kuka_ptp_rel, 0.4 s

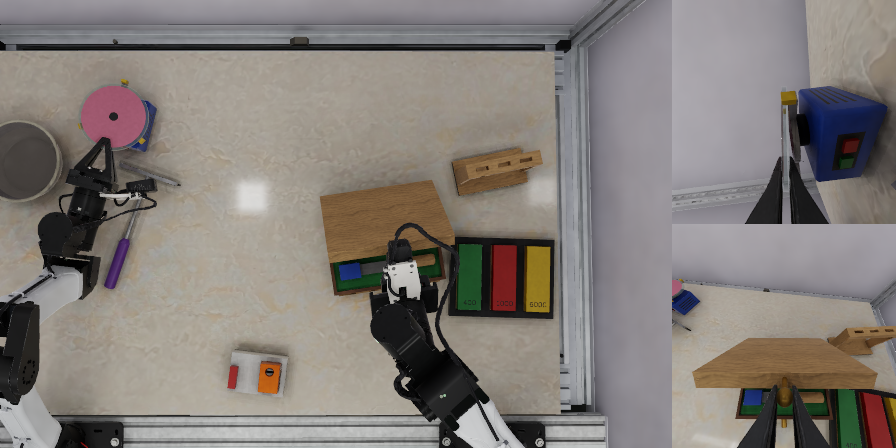R joints 42 80 65 -27 25 20, 345 -195 220, 78 12 -61, 16 -99 1, 15. L joints -6 131 57 71 8 95, 552 316 88, 97 -24 -5, -3 10 -99, 6. Camera 355 -94 1230, 5 -1 -100, 0 -100 1

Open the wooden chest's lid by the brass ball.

R: PTP_REL {A1 -4.57, A2 10.00, A3 13.19, A4 -1.01, A5 -3.37, A6 -3.38}
R: GRIP(0.0)
L: PTP_REL {A1 0.27, A2 0.80, A3 0.02, A4 1.46, A5 0.59, A6 -1.22}
L: GRIP(0.0)
